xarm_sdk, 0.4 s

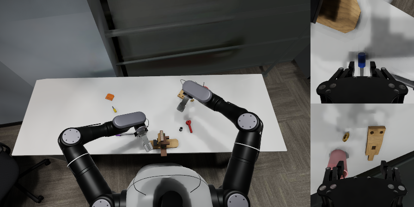R 609 -202 138, 41 -15 -90, 57 82 12, 65. L 369 129 50, 2 1 -100, -40 92 0, 27. Camera 59 29 1159, 43 0 -90, -5 -100 -2
right.set_servo_cartesian([609.4, -202.4, 138.3, 172.3, 24.7, 142.0])
right.set_gripper_position(840)
left.set_servo_cartesian([369.4, 128.6, 49.7, 179.8, 1.4, -156.6])
left.set_gripper_position(349)

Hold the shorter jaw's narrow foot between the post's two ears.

right.set_servo_cartesian([639.1, -191.9, 89.2, 176.9, 34.1, 148.8])
right.set_gripper_position(850)
left.set_servo_cartesian([369.2, 128.5, 49.8, 179.8, 1.4, -156.6])
left.set_gripper_position(362)
